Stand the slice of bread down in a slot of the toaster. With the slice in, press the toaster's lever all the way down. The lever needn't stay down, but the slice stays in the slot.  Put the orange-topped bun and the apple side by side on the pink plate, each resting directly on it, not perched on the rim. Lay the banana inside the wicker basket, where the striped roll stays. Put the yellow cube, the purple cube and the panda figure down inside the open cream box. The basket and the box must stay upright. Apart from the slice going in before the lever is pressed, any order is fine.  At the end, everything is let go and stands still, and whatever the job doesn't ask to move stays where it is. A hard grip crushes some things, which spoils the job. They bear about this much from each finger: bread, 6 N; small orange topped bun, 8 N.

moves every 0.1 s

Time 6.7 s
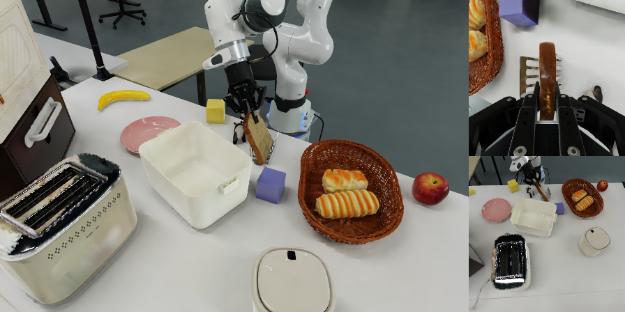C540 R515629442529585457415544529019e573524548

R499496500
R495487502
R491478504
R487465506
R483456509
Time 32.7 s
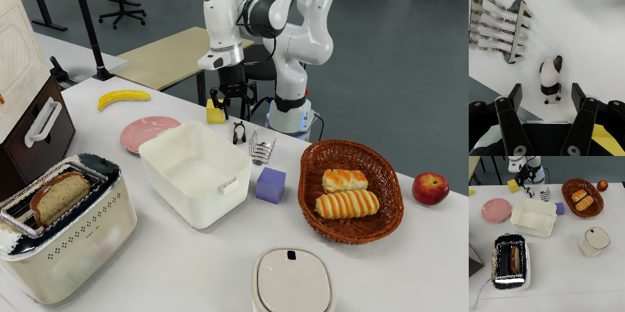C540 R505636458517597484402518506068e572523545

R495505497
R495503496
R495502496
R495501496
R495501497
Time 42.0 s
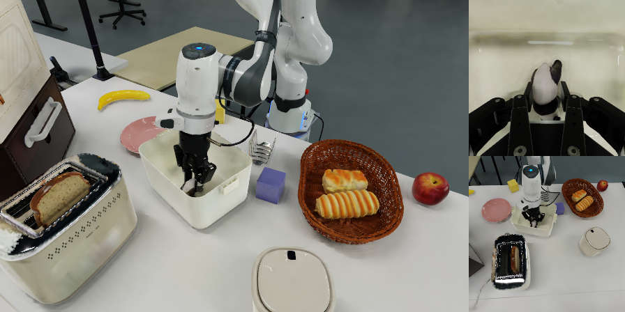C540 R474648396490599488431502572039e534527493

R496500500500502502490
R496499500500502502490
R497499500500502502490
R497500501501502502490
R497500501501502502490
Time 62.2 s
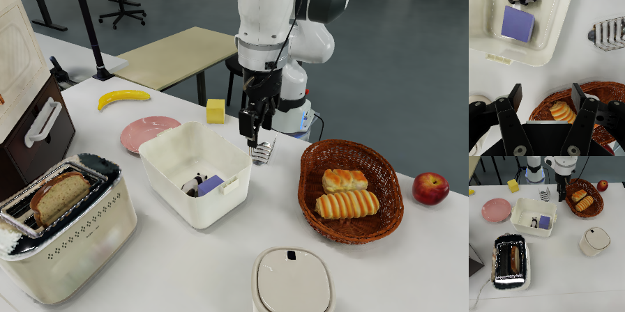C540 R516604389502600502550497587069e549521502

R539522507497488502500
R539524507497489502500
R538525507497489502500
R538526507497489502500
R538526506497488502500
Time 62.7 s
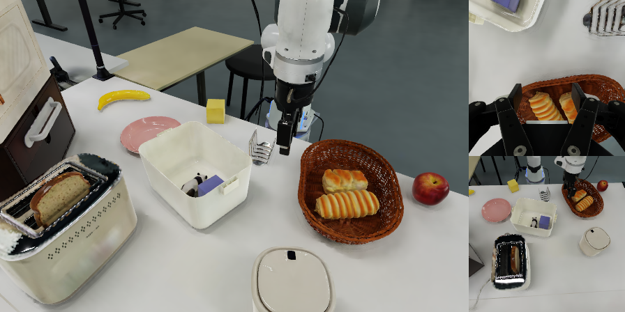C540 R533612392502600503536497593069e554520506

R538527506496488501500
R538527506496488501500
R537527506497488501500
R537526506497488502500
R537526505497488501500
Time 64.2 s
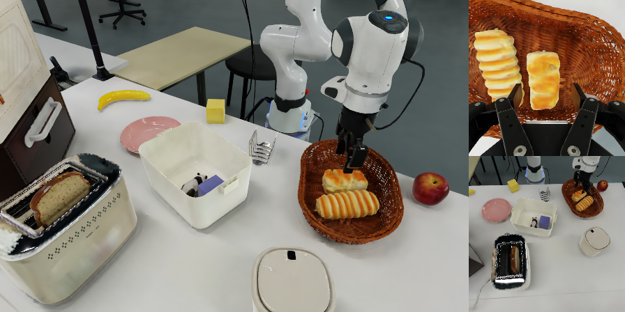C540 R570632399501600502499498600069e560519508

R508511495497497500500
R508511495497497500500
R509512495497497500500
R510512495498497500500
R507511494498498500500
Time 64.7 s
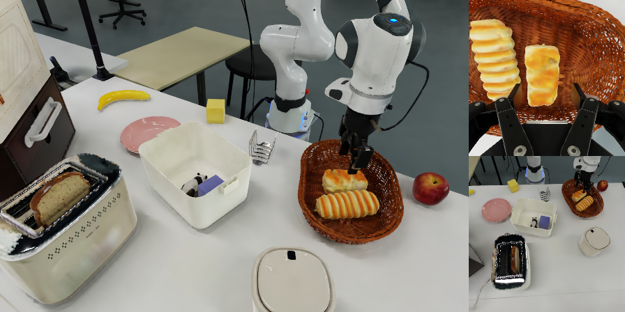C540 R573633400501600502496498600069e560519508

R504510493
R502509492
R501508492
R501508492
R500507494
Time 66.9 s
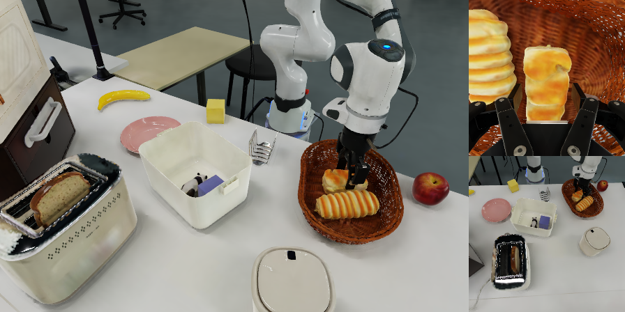C540 R574645398501600500494500600069e558521501

R501509499
R501507499
R501507500
R501505500500501500481
R501504500500501500481
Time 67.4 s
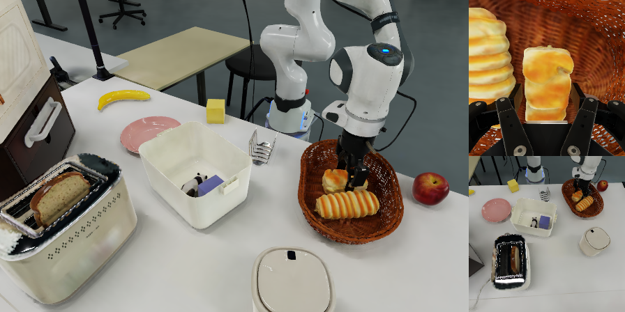C540 R574647398501600500494500600059e558521500

R501503500500501500483
R501503500
R501503500
R501503500
R501502500
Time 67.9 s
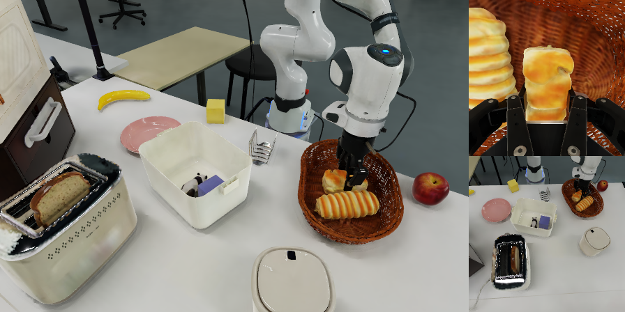C540 R574647398501600500495500600050e558521500

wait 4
R500493500
R500486500
R500473500
R500460500
R500453503
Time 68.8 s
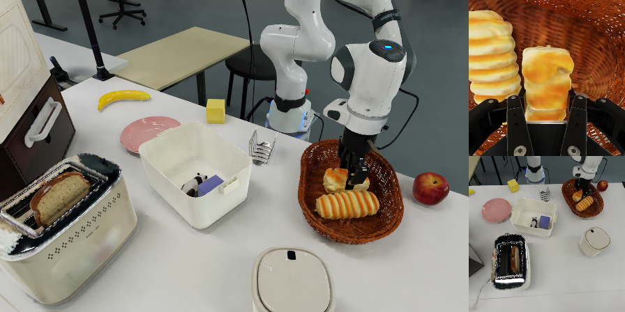C540 R574644396500600498496502600050e558521501

R501451505
R501462507
R502475508
R502485508503498498500
R503490508503498498500
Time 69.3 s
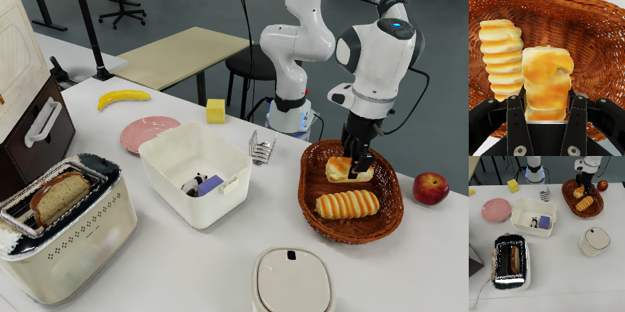C540 R573635396499600498497502600050e560520506

R503491507503498498500
R503491507503498498500
R502491505502498498500
R501492503
R499495502
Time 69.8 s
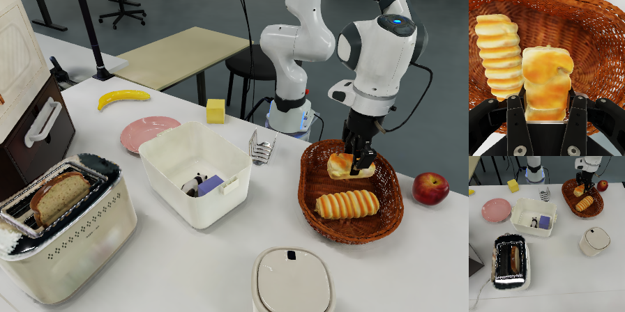C540 R574633398501600500495500600050e560520507

R498498501
hold
R499502500
R500502500
R501502500
R501502500
R501502500
R501502500
R501502500
R501502500
R501489500
R500477500
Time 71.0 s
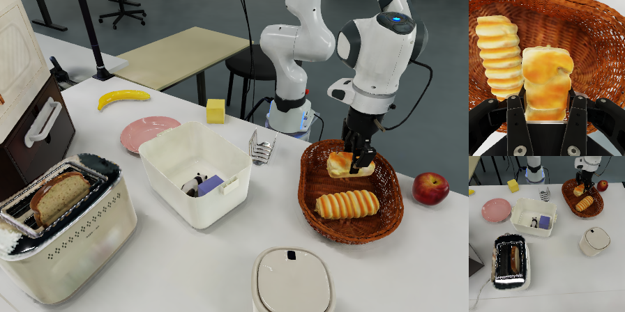C540 R574632398501600500495500600050e560519509

R497459501
R493443501
R480436506
R467436511499498500500
R459449515
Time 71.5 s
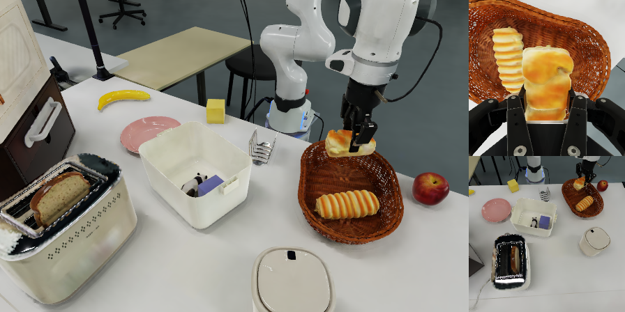C540 R568614400501600501494499600050e562519516

R455461516
R455474516
R455481516
R454487516499499501500
R453491518
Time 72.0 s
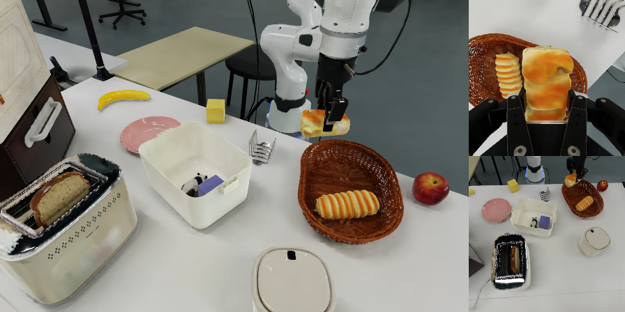C540 R552605405502600500493500600050e562518523

R452493519
R452494520
R451496521500499502500
R451497521
R450498521
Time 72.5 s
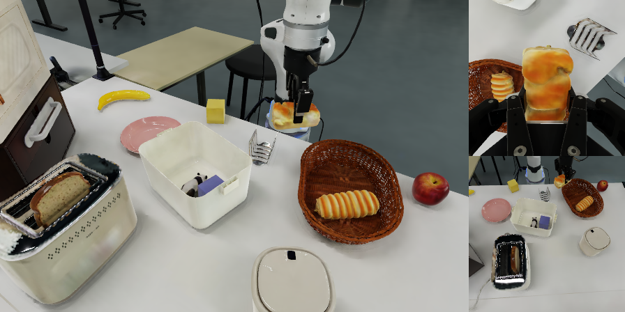C540 R537603410503600500492501600050e562519526

R448499521500499503500
R448500521500499503500
R448501521501499503500
R448502521501499504500
R448502520501499504500
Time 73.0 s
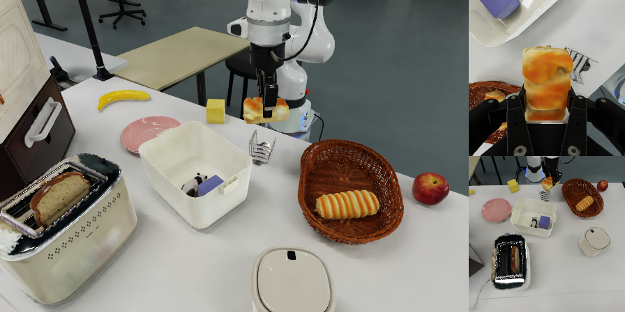C540 R518604417504600500491501600050e561519528

R448502520500498504500
R447502519500498504500
R447503518500499504500
R447504517500499504500
R446504515500499504500
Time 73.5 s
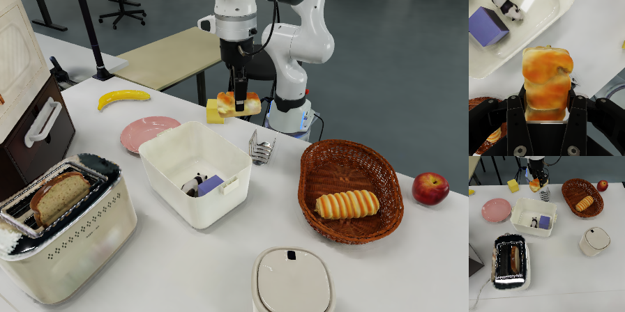C540 R502604425504600500490501599050e560519528

R445505513500499504500
R444505512500499504500
R443505511500498504500
R442505510501498504500
R441505509501499504500
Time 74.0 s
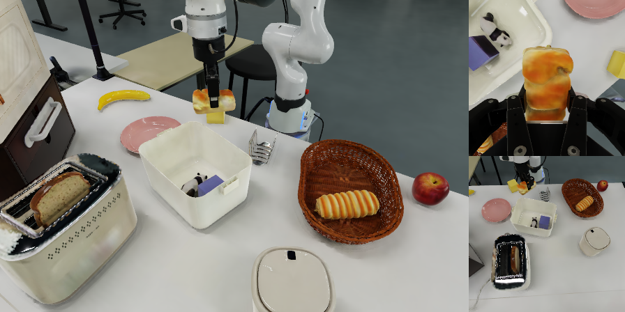C540 R486606432504600499489501599050e557518526

R440506509501499504500
R440506509501499504500
R440508510501498504500
R440509510501498504500
R441511510501498504500
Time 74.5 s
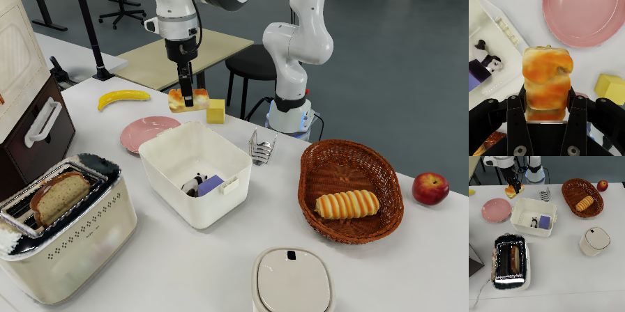C540 R471609438504600499488502599050e552518521

R441513510501499504500
R442516510501499504500
R442518510501499503500
R444522510501498503500
R446525509501498503500
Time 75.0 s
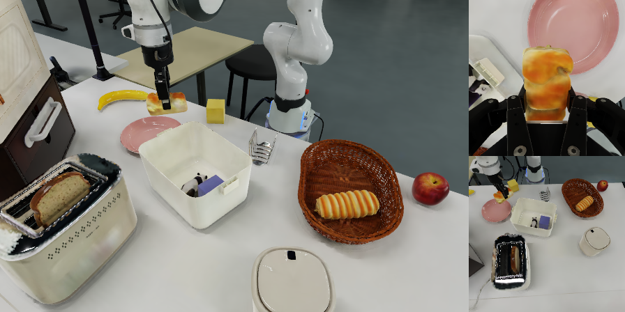C540 R454615444503600499486501599050e545519516

R451530507501499503500
R455534505
R462539502500499502500
R468543500
R475544498
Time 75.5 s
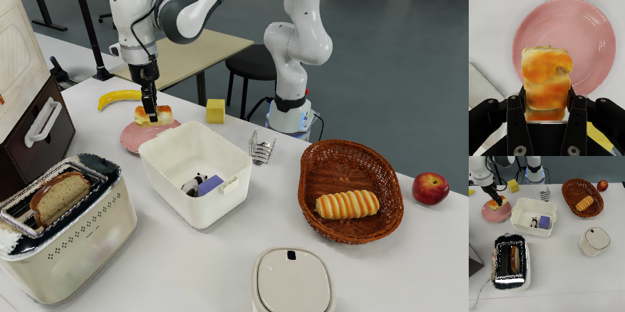C540 R442629448503600500485500599050e536522508

R481541497
R486532497
R490527498
R491523499499499503500
R492517499498499503500
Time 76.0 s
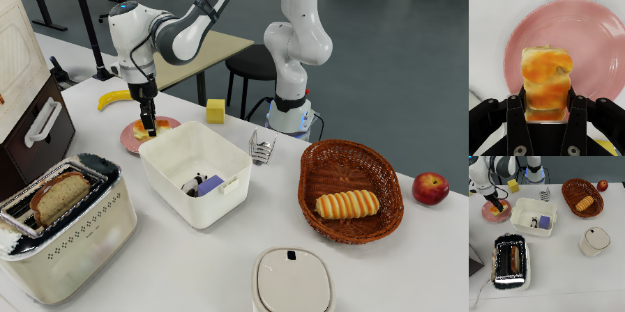C540 R439641447503600501485499599050e531524503

R493516499498499503500
R493514499
R493512499
R493511499
R493511499
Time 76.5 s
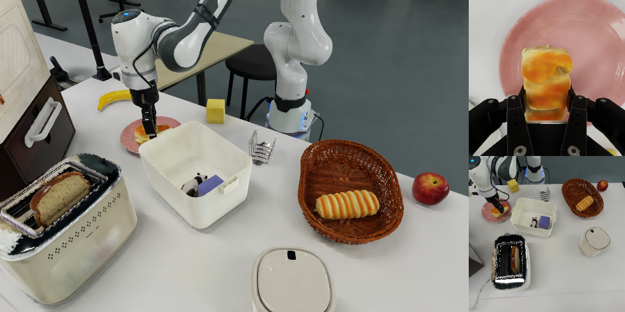C540 R439645447502600501484500599050e530525502

R493510499
R493510499
R493508499
R493507499
R493506499
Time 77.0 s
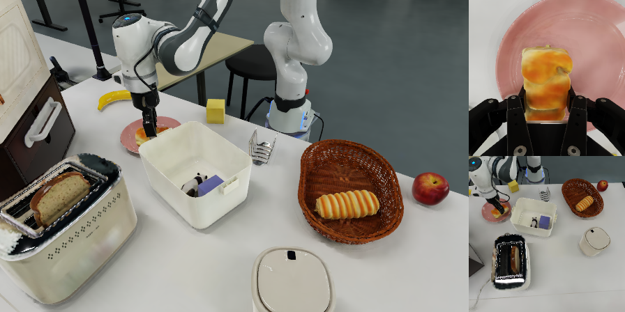C540 R439647447502600501484499599050e529525501

R493506499
R493505499499500502517
R493504499499500502517
R493503499499500502516
R492503498
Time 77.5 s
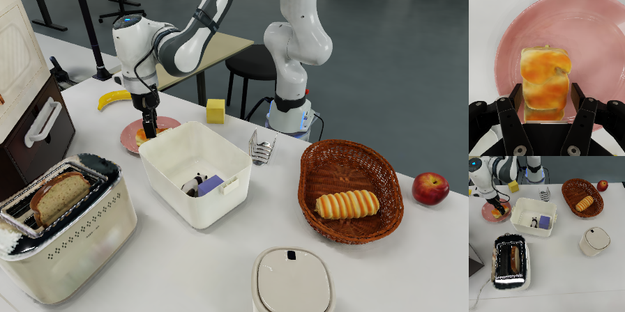C540 R439648447502600501484499599067e529526501

R492503498
R494503499
R496502499
R498501499
hold
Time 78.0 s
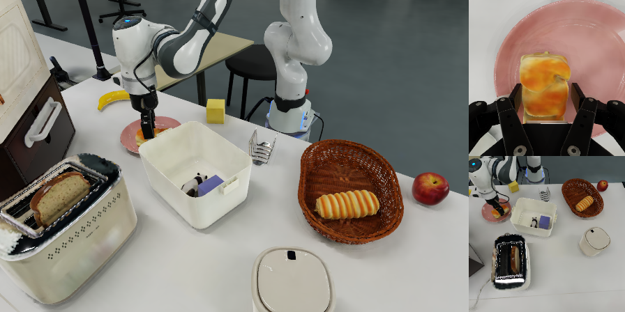C540 R438649447501600500485500599067e528526501

hold
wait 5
R500489500
R500478500
R500457501
R502438504
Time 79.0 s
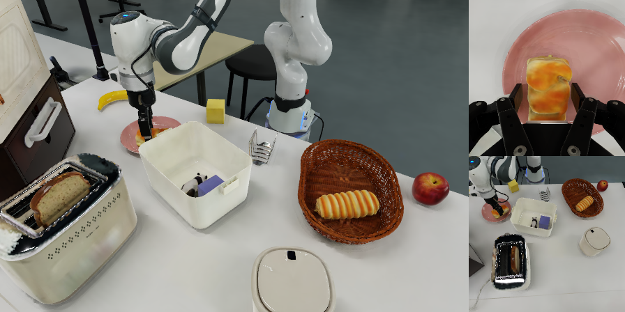C540 R436643446500600499484501599067e529525502

R497430517
R491429530
R486448542502499499500
R483466547
R482484548503499498495
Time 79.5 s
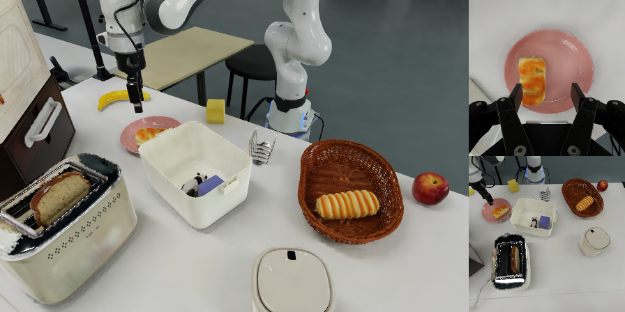C540 R430623455499600497484502599067e534522509

R481495546503499498495
R481501544503499498495
R480504543503499498500
R478507542503499498500
R477509541502499498500
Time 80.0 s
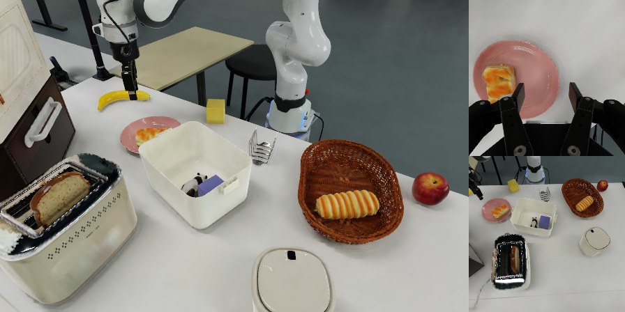C540 R423623471499600498483501598062e532522511

R476511539
R475513538
R474514536
R473515535
R472516534500499499500
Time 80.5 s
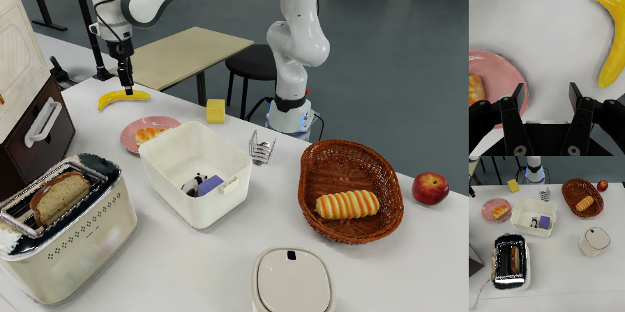C540 R414628488500600500482500598062e526524511

R471517534
R471518534
R470518535
R470518535
R470517535
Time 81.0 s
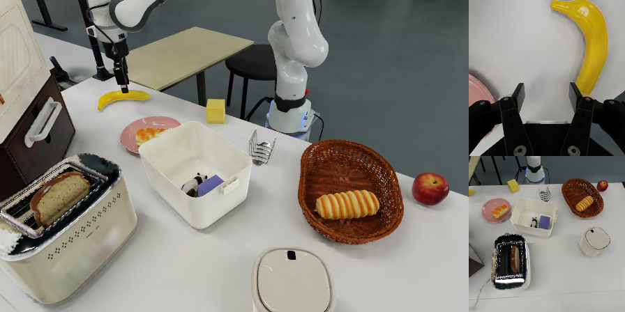C540 R406634502501600500481501598062e518528510

R471516533500499500500
R473514529
R476512524
R479510519
R482507515
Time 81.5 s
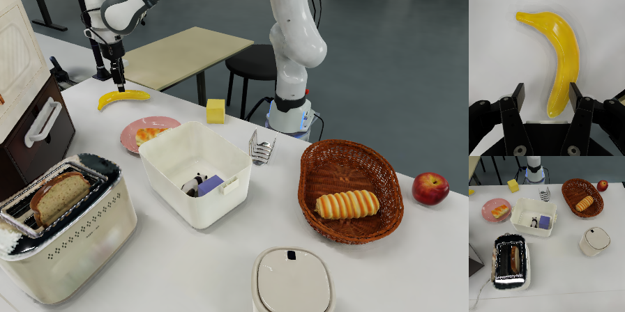C540 R399640513502600499480501598062e511532510

R485506512
R487504510
R489503507
R490502507
R491502507
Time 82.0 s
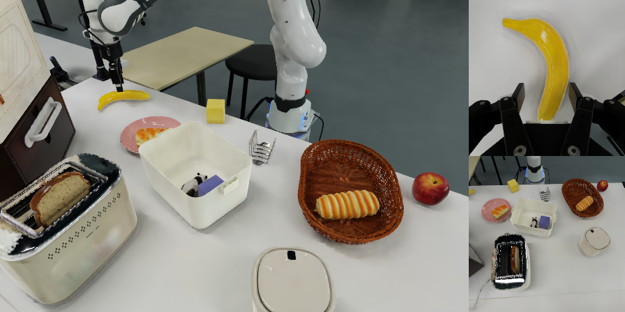C540 R396641517501600500480501598062e508534511

R491502508
R491502508
R492502506
R493501503
R494500501
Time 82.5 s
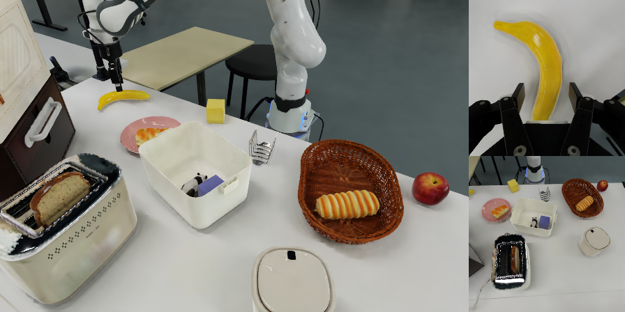C540 R395642519501600500480501598062e507535511

R495499500
R496499500
R496499500
R497499500
hold
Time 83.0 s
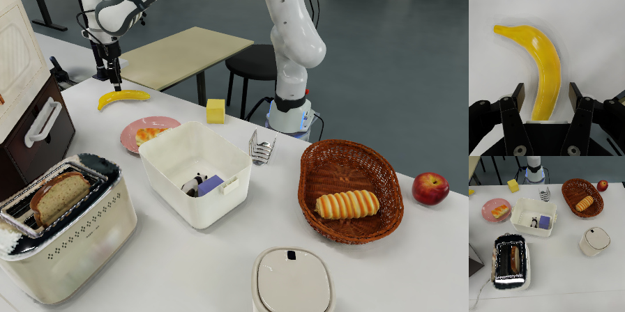C540 R394642519501600499480501598062e506536511

hold
hold
R502500499
R503499499
R503499500
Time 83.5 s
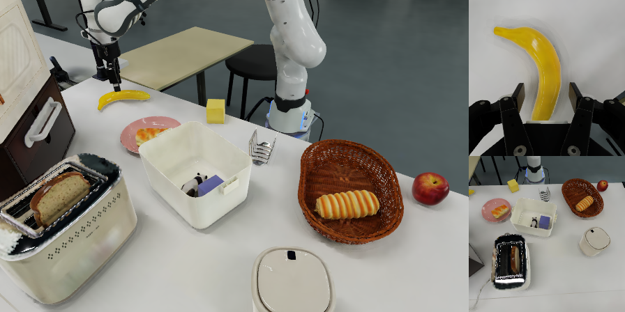C540 R393642519501600500480500598062e506536510

R502499500
hold
hold
hold
R500508499
R500515499
